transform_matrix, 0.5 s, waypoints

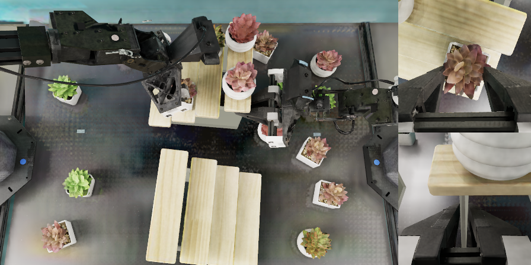R 97 -77 125, 7 92 -38, 100 -7 1, 7. L 130 46 157, 10 -36 -93, -97 -26 0, 40. Camera -166 21 811, 29 -2 -96, 1 -100 2
right matrix: 0.022 0.998 0.067 0.097 0.384 -0.070 0.921 -0.077 0.923 0.006 -0.385 0.125; gripper: 0.007
left matrix: 0.240 -0.966 0.097 0.130 -0.898 -0.259 -0.357 0.046 0.370 -0.002 -0.929 0.157; gripper: 0.040

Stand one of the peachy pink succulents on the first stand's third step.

right gripper: 0.000
left matrix: 0.248 -0.964 0.100 0.132 -0.897 -0.267 -0.353 0.047 0.367 -0.002 -0.930 0.155; gripper: 0.000
